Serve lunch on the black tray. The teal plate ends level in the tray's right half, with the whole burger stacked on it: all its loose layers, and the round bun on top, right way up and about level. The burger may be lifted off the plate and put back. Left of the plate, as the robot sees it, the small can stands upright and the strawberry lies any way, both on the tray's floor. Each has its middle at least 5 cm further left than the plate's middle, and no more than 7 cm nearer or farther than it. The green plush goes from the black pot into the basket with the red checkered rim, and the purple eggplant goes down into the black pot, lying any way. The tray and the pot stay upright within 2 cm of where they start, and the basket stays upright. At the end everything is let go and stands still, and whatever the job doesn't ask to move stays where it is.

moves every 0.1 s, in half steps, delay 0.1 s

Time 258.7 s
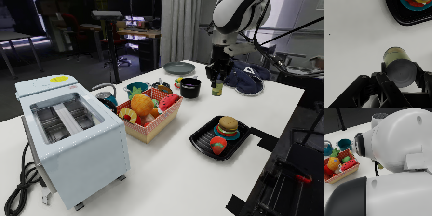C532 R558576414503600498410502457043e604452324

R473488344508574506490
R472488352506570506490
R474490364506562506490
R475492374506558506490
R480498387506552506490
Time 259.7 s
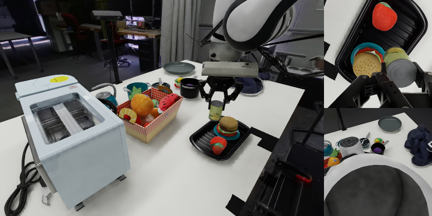C532 R546578372503600499403503526043e608444301

R503558480504510506490
R503562486502506506490
R500562492
R500562496
R500560498
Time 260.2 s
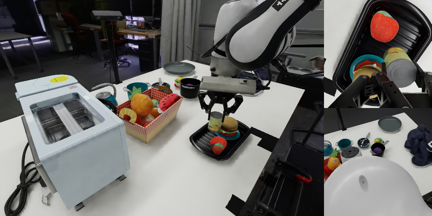C532 R546588369502600499405502530043e606445305

R502558500
R504552500
R504548500
R506536502
R506528502
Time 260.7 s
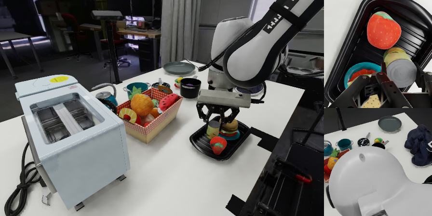C532 R545597368501600498405502530043e602448312

R506518504
R506510504
R504504504
R504502504
R504502504
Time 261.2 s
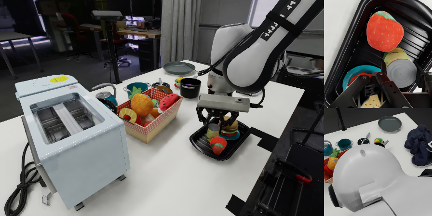C532 R545600368501600498405502531043e600449314

R504502504
R506502502
R506502498
R506500498
R504500498
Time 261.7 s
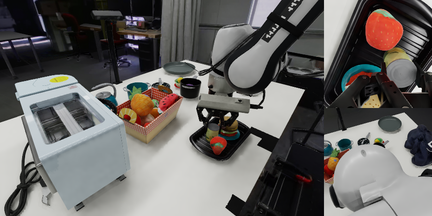C532 R545600369500600499405500531043e600449314

hold
hold
hold
hold
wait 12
R502500498500500498515
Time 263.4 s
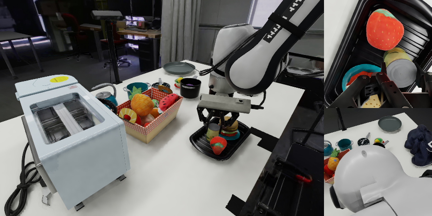C532 R546600369500600500405500531043e600449314

R502500498500500498515
R500500498500500498515
R500500498500500500510
hold
hold
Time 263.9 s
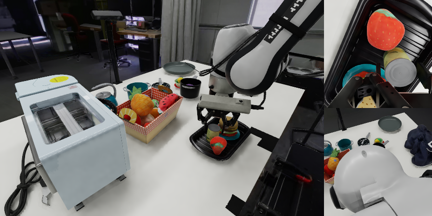C532 R546600369500600500405500531058e601448313

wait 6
R500486500
R498474500
R498446500
R498424498
R498406498498498500529
R498396498498498500529
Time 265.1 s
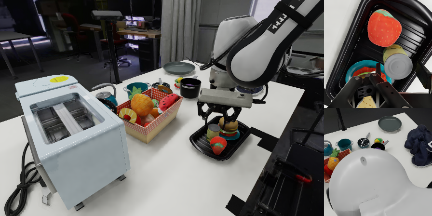C532 R546594369501600501405500532059e603447309

R498396498498496500527
R496398498498496502518
R494412498498496502510
R492424500
R492446500
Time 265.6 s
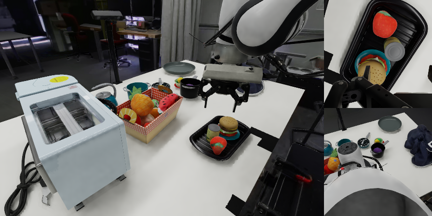C532 R547576369501600502405501533087e611443296

R490462501496496502500
R490478501494496502500
R488488501494496502500
R488494503494496504500
R488496503496496504500
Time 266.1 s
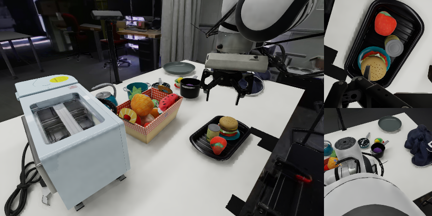C532 R547570368502600502405501533087e614443291

R488496503496496504500
R488496505496496502500
R490496505
R492498506
R494502504
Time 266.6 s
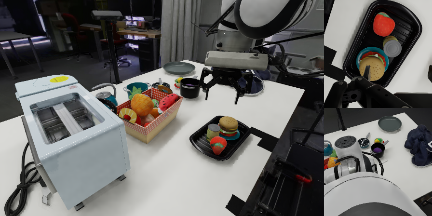C532 R546569368501600501405500531087e614443291

R496506502
R498508502
R498506502
R498504502
hold
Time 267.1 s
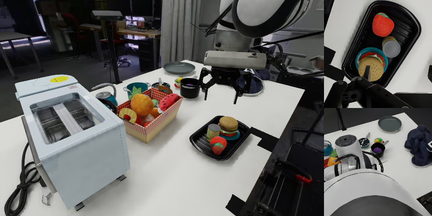C532 R546570369501600500405501531087e613443292

hold
hold
hold
hold
hold
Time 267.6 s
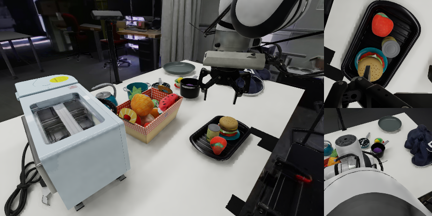C532 R545570369501600500405501531087e613443293

hold
hold
hold
hold
hold
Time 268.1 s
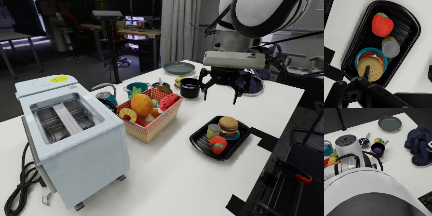C532 R545570369501600500405501531087e613443293

hold
hold
hold
hold
hold
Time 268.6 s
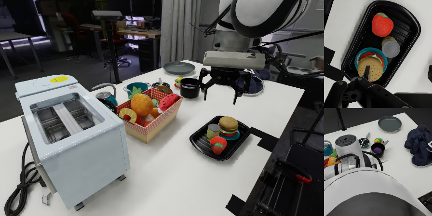C532 R545570369501600500405501531087e613443293

done
